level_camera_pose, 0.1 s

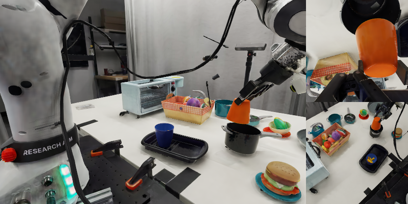R 318 164 581, -41 78 47, -82 -9 -57, 55. Camera 351, -1 26 97, 100 3 0
R579541395459578547418491443055

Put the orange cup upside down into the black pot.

R583544393461579547417493444015
